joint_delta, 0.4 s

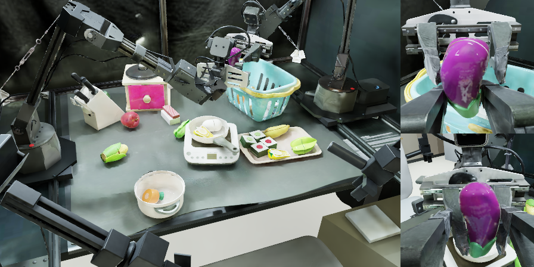R joints -46 3 45 91 91 -139, 42 -119 227, -71 70 3, 70 71 2, 44. L joints -14 31 5 110 66 -130, 50 -121 202, 71 -70 2, -70 -71 0, 24. Camera -880 302 635, 79 -27 -56, -32 -95 0

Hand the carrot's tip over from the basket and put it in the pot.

R405445531430480561500 L502500499501498501485
